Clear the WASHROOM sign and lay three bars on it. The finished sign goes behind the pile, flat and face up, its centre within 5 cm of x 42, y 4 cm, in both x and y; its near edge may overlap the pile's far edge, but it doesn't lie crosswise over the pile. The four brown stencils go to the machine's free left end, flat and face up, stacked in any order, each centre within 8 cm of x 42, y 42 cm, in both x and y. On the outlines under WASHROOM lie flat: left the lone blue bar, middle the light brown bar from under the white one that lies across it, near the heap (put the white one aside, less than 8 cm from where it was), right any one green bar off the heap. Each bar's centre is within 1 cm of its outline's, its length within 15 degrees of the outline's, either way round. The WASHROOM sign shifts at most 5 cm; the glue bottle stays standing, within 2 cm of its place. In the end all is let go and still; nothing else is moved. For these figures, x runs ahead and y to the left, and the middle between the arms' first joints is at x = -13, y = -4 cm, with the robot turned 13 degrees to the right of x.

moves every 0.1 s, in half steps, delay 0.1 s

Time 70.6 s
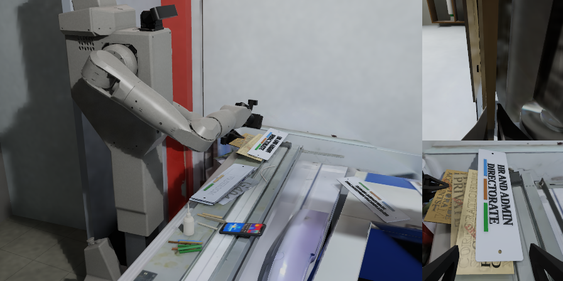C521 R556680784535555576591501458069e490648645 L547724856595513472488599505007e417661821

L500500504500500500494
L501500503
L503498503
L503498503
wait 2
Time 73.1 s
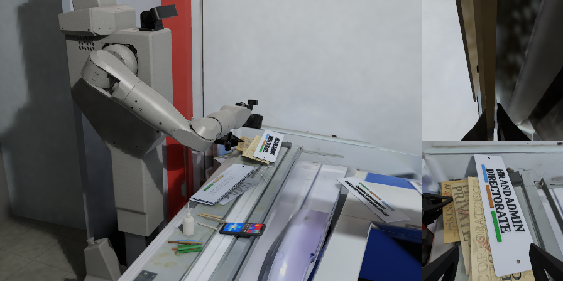C521 R556680784535555576591501458069e490648645 L547723840599514506486599502007e401670800

L497500477
L498500484
L499500488
L499500488
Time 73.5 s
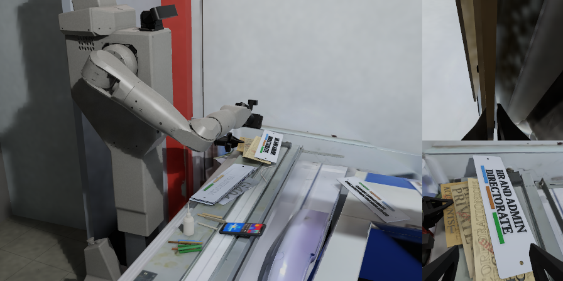C521 R556680784535555576591501458069e490648645 L546723838599513509487599502007e400672796

L499498488
L500498491
L500498491
L500498496
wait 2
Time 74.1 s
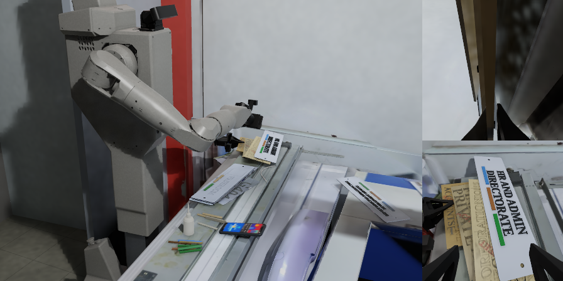C521 R556680784535555576591501458069e490648645 L546723837599513508487599501007e400672796

hold
L501500492500494500494
L503500484500490500494
L503500473500484500494
L506498467500482500494
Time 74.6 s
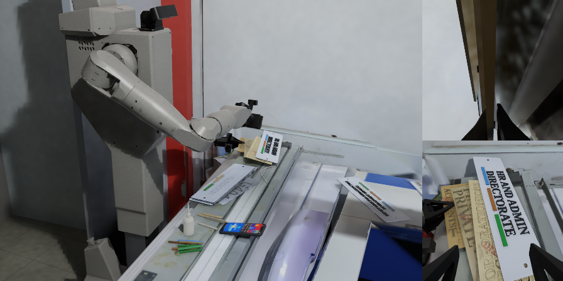C521 R556680784535555576591501458069e490648645 L546723835598513512487599501007e399673793

L505498463498480499494
L506500461498482499494
L506500461500482500494
L507498464500484500494
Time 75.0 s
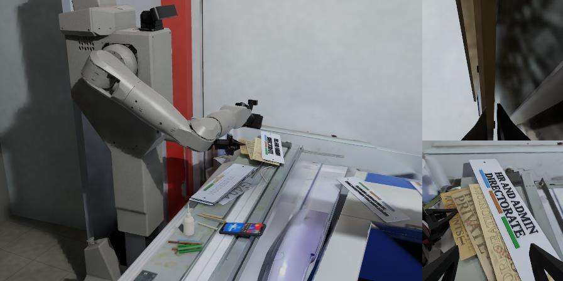C521 R556680784535555576591501458069e490648645 L547723828596513525487599499007e398676784

L506498476500490500494
L505498483500492500494
L503502484500492500494
L502502486500492500494
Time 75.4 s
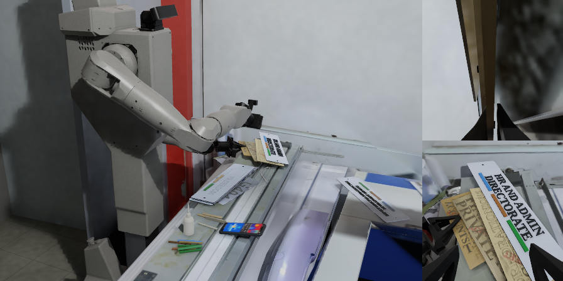C521 R556680784535555576591501458069e490648645 L548723823594513531487599498007e398678777

L504498486500494500494
L503498488
L503498488500496500494
L504500486500494500494
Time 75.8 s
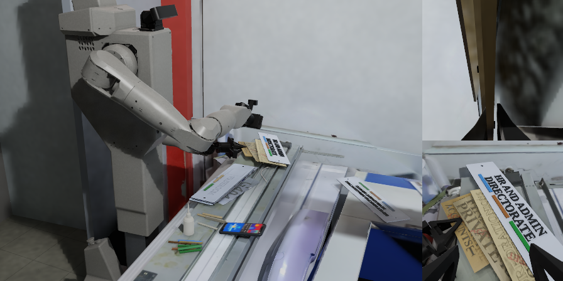C521 R556680784535555576591501458069e490648645 L548723820593513534487599498007e398679774

L504500486500494500494e503502499
L504500491e501500507
hold
L500502504
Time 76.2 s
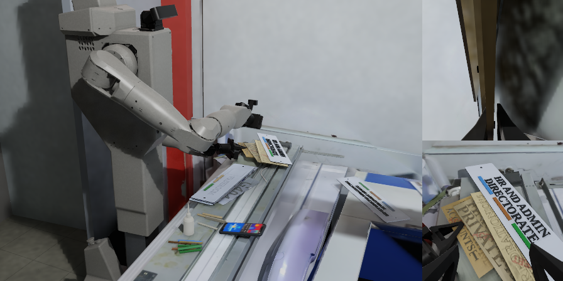C521 R556680784535555576591501458069e490648645 L548723817592512537488599497007e398679773

L499502506
L502502505
L500502504
L500502504
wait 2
L499498502497498501514
L502496501497498501514
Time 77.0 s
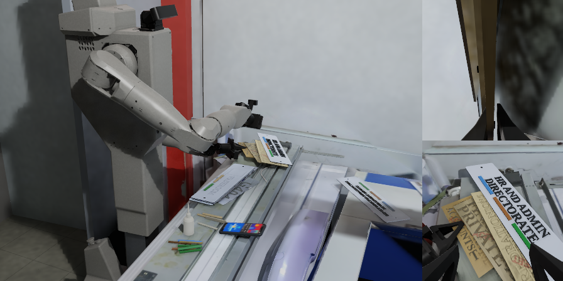C521 R556680784535555576591501458069e490648645 L548723818592513537487599497008e398679774

L501494503497502501523
L498496504501504503513
L488498508502508505515
L481498509502510505509
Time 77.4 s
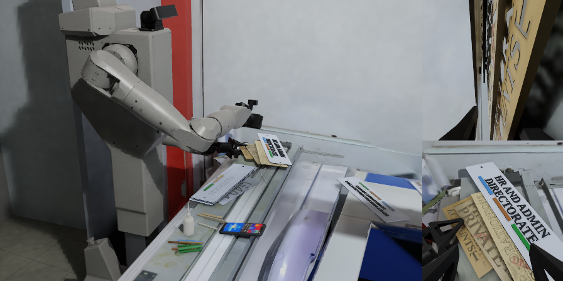C521 R556680784535555576591501458069e490648645 L549723817592515535486599494033e398679775

L469502515502512505505
L464508517501512507500
L464512517502514505500
L469512517504514502500e476476535
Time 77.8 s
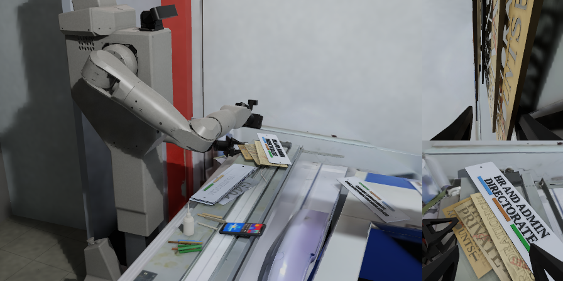C521 R556680784535555576591501458069e490648645 L544723819595518527483598494040e394675780

L470518518504514502500
L473528517503514503500
L464524517503514503500
L457512518504514502500
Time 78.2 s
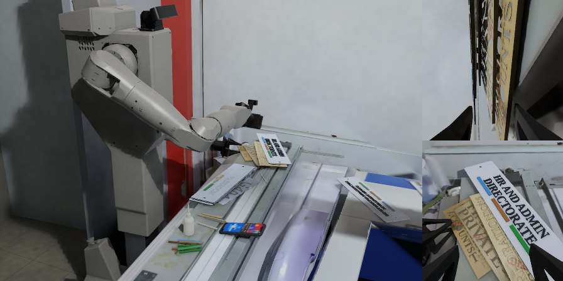C521 R556680784535555576591501458069e490648645 L540725820597517516483598496040e390671786

L456504520504512506500
L461502518502510510500e474482504
L468502514502508510500e479490493
L480498506502504505500
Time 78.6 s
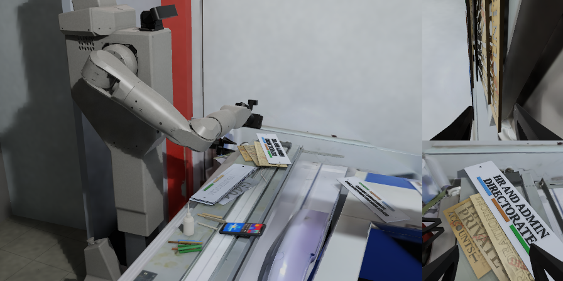C521 R556680784535555576591501458069e490648645 L534724824598520508480598498040e386667790

L477498498501506507500
L470490504501510512500
L474492510502506510500e481490494
L484500511e492502483
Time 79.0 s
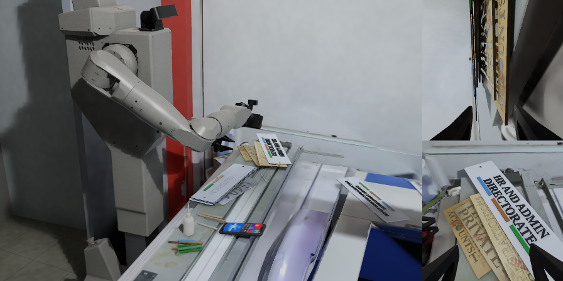C521 R556680784535555576591501458069e490648645 L531721824597524503476597499040e384665790

L497506501
L495514487
L492510499
L492508503
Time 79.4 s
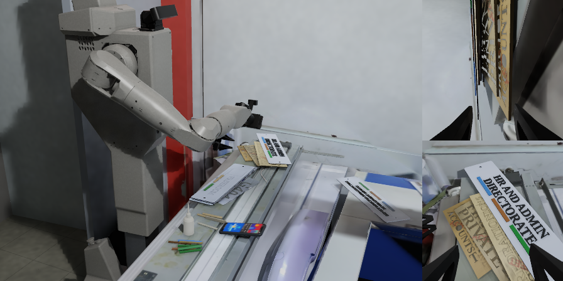C521 R556680784535555576591501458069e490648645 L531720825597524503476597499040e383665790

L495508502
L495506502
L497502501
hold
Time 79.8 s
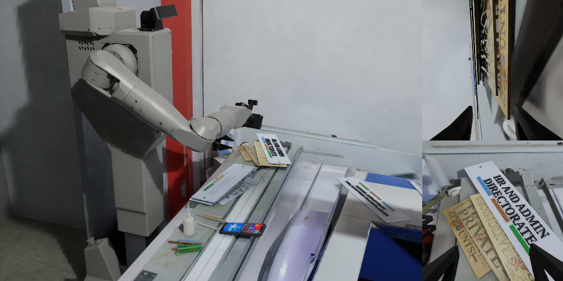C521 R556680784535555576591501458069e490648644 L531720825597525503475597500040e383665789

R495502487500500500461 L503500512
R489504475500500500461 L507498523499502502500
R482510453497498501475 L518494539498504504500
R480518437496498500495 L527488549498506505500e532514516
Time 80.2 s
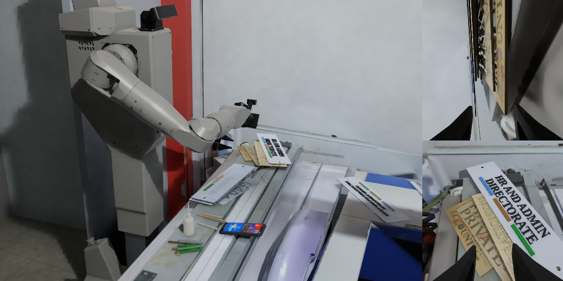C521 R554679782534555577591501459031e489649642 L530721827596526503474596499040e384666790

R478522427493498501500e479514434 L535482559498506504500e542518519
R474526425492498503500e476514435 L539480556497504503500
R470524430493498506500 L536492548495508507500
R470522430491496505500 L535484559498508504500
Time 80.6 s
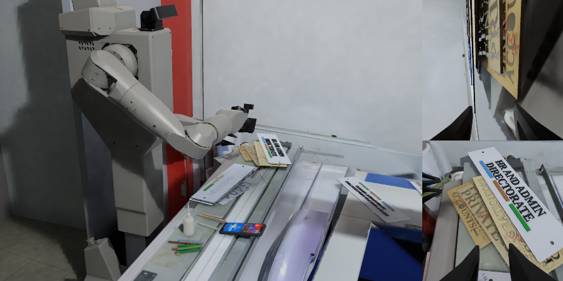C521 R549683769532558575592500461028e486650630 L535720838595531498469595497040e390667795

R470520428489496504500 L540484563500506504500e550506535
R470522428489496504500 L544490550498506505500e553512528
R473520427490496502500 L555494535
R472520429490496502500 L555504529497504501500
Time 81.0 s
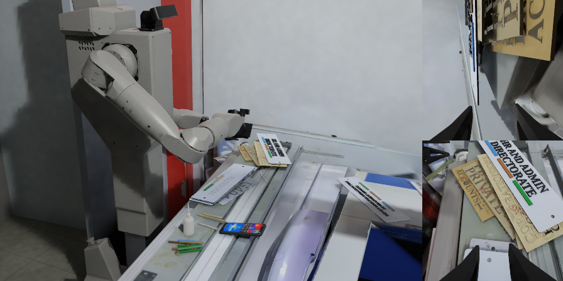C521 R543686757528563572593500464028e483650618 L542718850594534495466594497040e399668802

R473520427489496504500 L556506531498504504500
R473520427491496505500 L561502529
R472518429492496503500e473492442 L560500527500504500500
R473520427490498502500e472494444 L556502522499504502500
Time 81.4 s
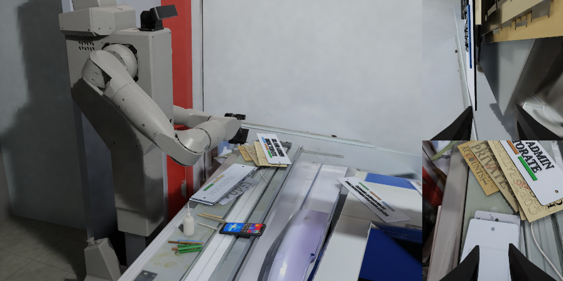C521 R537690744524568570595500467028e480647607 L551720856593536493463593497040e410669808

R470522428489498504500 L546500520
R468522429489496504500 L537498516
R470520428489496504500 L521498507
R478514427490496502500 L508498501
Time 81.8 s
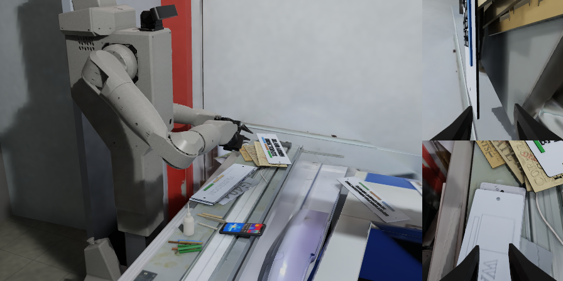C521 R530694731519573566595501470028e475645597 L558721859592537492462593497040e418669811

R475516428490496502500 L505498498
R473518427490496502500e463490449
R470520428490496502500e458496451 L503498499
R468522429491498505500
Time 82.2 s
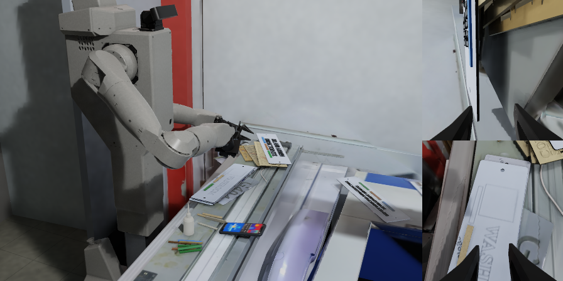C521 R525697718516577562597500474028e470641587 L559721859592537491462593497040e419669811

R468520429491498505500
R470520430490496502500 L503498499e502494510
R475516428490496502500 Le500494509
R475514428490498502500e455494458
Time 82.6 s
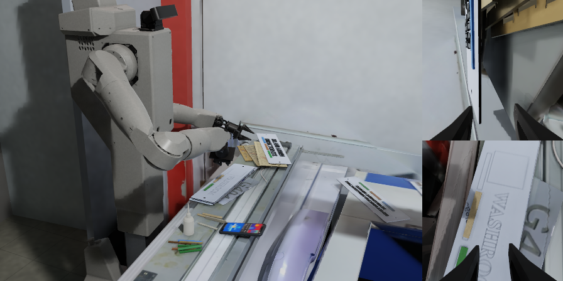C521 R518701705512581558597502477028e463639578 L560721858592537490463593497040e419669811

R474514430490498502500e447500461 L498500504
R467522431491498505500
R461526430490496507500
R468520429492496503500
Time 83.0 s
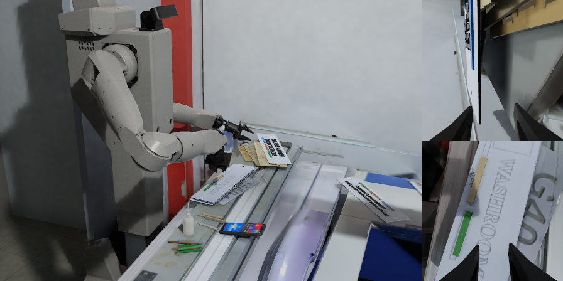C521 R512705692508585553598503480028e455636571 L559721859592537491463593497040e419669812

R477512429491496500500e447494466
R479512429491498500500e441502470
R468520434491500505500
R453528433492496509500
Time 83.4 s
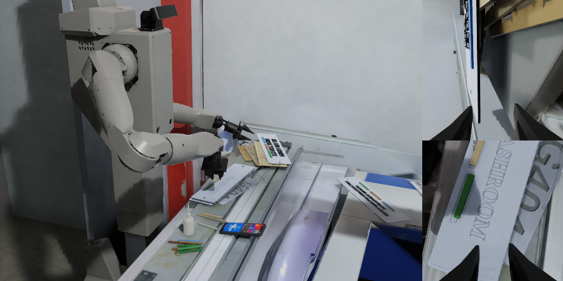C521 R508707679507588548598502482028e447634565 L559721859592537491463593497040e419669812

R464518432492496503500e444492473
R479510429491498500500e439498475
R473516431490498502500
R455526434490496507500
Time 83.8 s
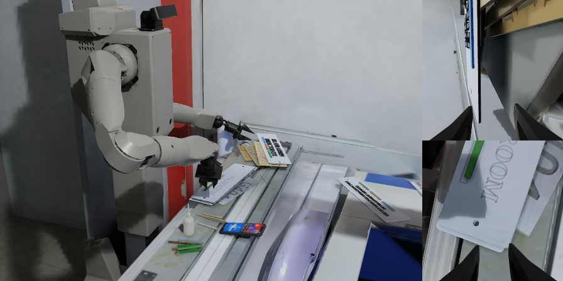C521 R502710666503591542599504485028e437632559 L559721859592537491463593497040e419669812

R461520435491496505500e443492479
R474512430492496503500e438496482
R473518431493498501500
R453526433492498508500
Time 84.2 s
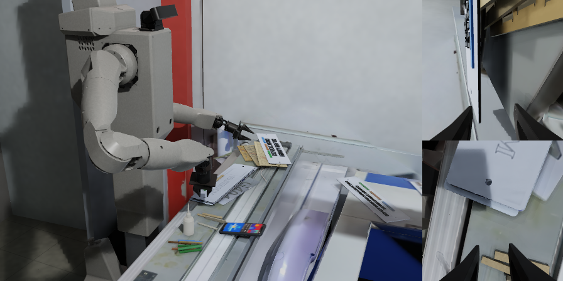C521 R496713653499593537599505489028e428630556 L559721859592537491463593497040e419669812

R462522437491498505500
R477512444493498501500e452498490
R484506456496498500500e456504496
R480514467497498503500
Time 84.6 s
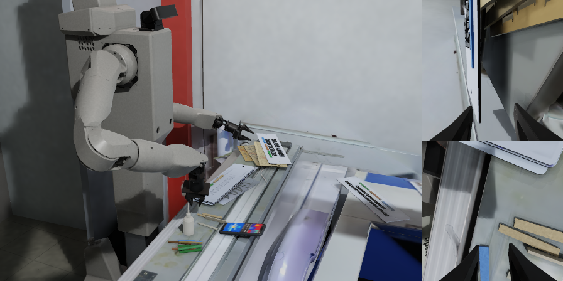C521 R490717642496595532599507491028e420627553 L559721859592537491463593497040e419669812

R470522474497498507500
R482518481
R495510482498500499500e480506500
R495508482e479508502
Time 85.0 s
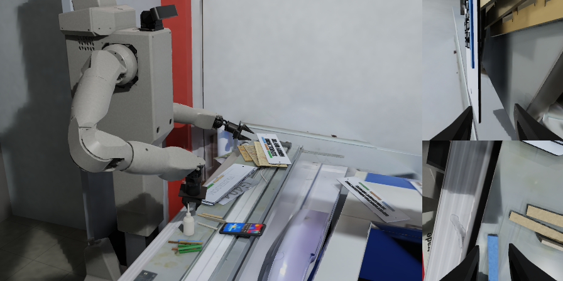C521 R486719638494595531599509492028e416628552 L559721859592537491463593497040e419669812

R487516485497500501500
R483520488
R491518492
R497512492
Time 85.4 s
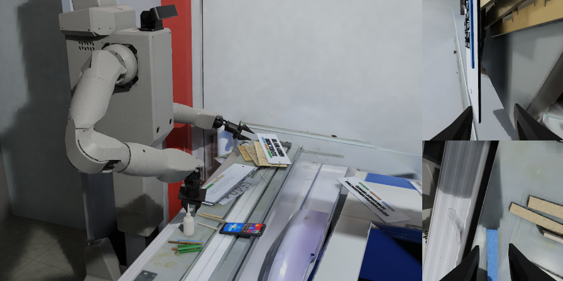C521 R485721636494595530599508493028e414629553 L559721859592537491463593497040e419669812

R498506495
R499504497
R499502497
hold
R496512500497498501496 L513500499499502502500
R491524500 L525500498
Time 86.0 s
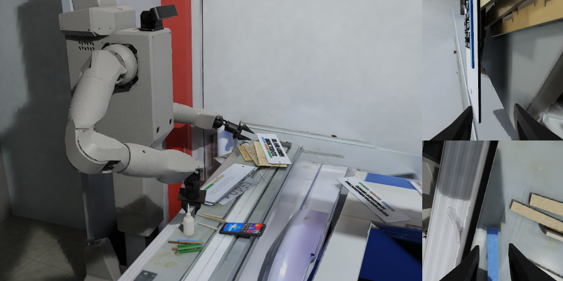C521 R485722635494595529599509493028e414629553 L559721859592537491462593497040e419669812

R491528500 L541498496
R497524503 L553494493
R499522502 L559494491
R501520503e493520510 L557496495
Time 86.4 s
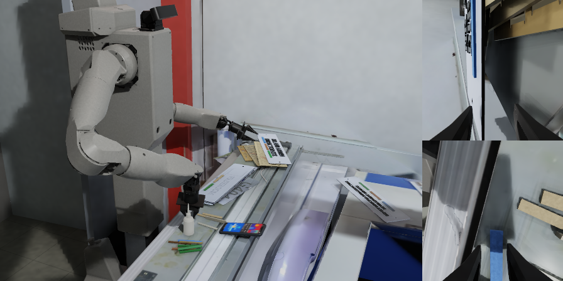C521 R484727634493596528599509493025e414631553 L566722858592538490462592497040e425669813

R498512504500498500475e492518508 L547496497
R493508506502500501475 L541496496
R490504502499500502489 L522488499500500500460
R493500501500500500489 L509482500500500500460
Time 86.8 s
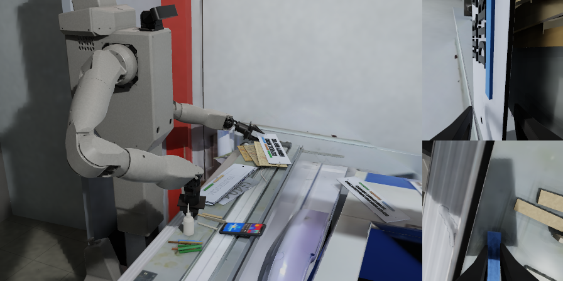C521 R485728634494596528599508493012e413632554 L575721857592537490462593497032e432670814

R493494501500500500489 L503476499500502500476
R495488502 L497478501501502503495e490490513
R496470500 L496474498
R498456499 L496470498
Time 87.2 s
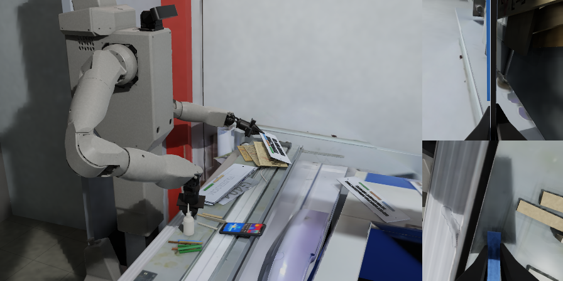C521 R484727635494596528599509493012e413632554 L576716858592537490462592497004e432669815

R501456498 L499456497
R506462496 L503440499
R503478497 L505454498
R500490500 L505478498
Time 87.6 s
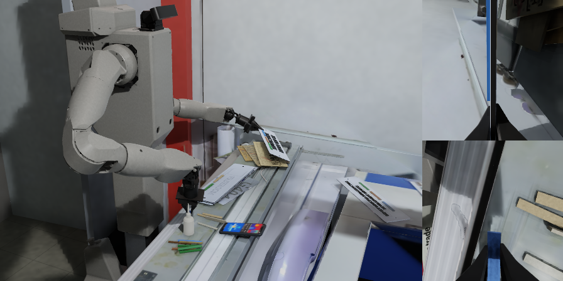C521 R484721635494596528599508494012e412629553 L574710858591540490460592498004e429667816

R500496500 L504492495
R499496502 L502494496
R499496502 L503492499
R499496502 L503494499
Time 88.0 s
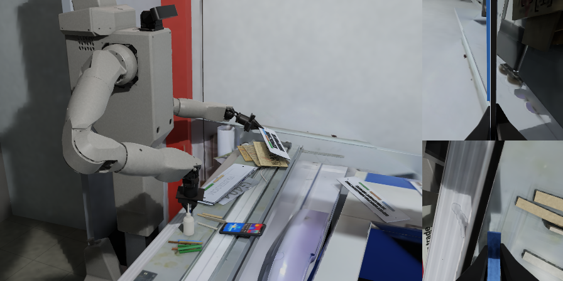C521 R484720635494596527599508493012e411629552 L575709858591539490460592498004e429667817

L503494499
L501496498
hold
hold
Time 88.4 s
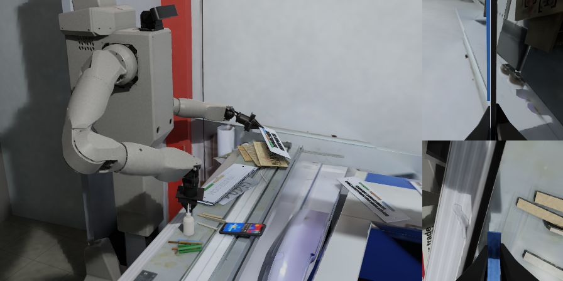C521 R484720635494596528599509493012e411629552 L575708858592539490461592497004e429667817

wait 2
L501498487
L503496473
L503496453500504500497
L500502441
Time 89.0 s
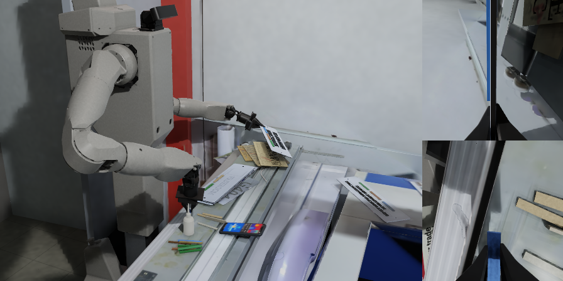C521 R484720635494596528599509493012e411629552 L576706855592538489462593498004e428667816

L493506431501506503497
L492506429501506503497
L489508430501506503497
L490508432501506503497
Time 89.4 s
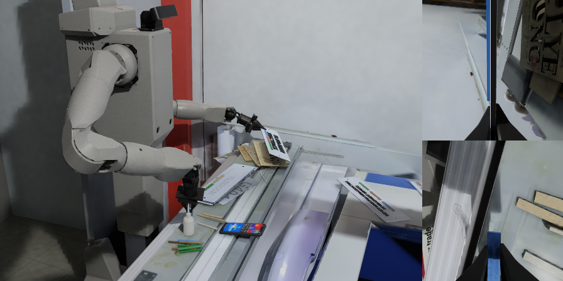C521 R484720635494596528599509493012e411629552 L576706841591538485462592500004e425669813

L489508430499506502497e476500494
L489506430499506502497e478498495
L489504432501508503497
L490504434502508501497
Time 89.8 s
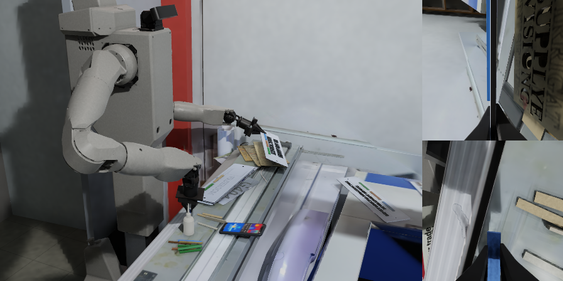C521 R484720635494596528599509493012e411629552 L575706827590538481461592501004e421670811

L489506430502506501497
L489506430499506502497
L488508429499506502497
L489506432501506503497
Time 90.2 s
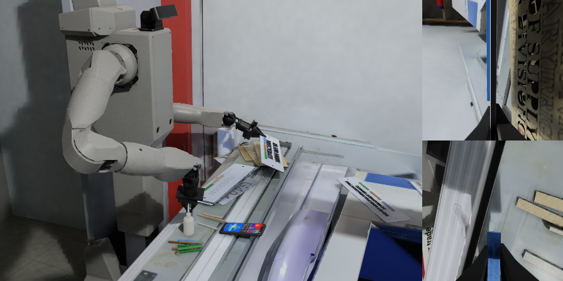C521 R484720635494596528599509493012e411629552 L573707813589539476461592503004e418671808

L491506431501506503497
L492504429501506503497
L491504431502506501497e491500496
L491502431500506500497e493500497
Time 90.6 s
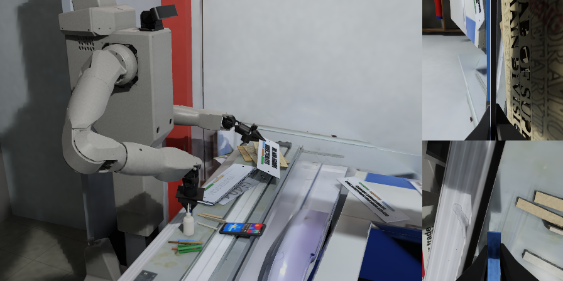C521 R484720635494596528599509493012e411629552 L572707799588540473460592505004e416672806

L491502431502506501497
L490504432501506503497
L492504433501506503497
L492504429500506500497
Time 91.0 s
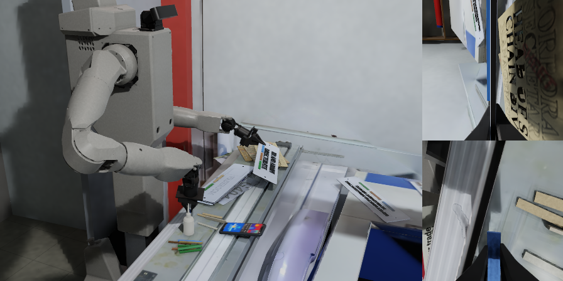C521 R484720635494596528599509493012e411629552 L570707785586540469460591507004e415673804

L495502428500506500497
L495500428500506500497
L494500430502506501497
L494500430502506501497e505504493
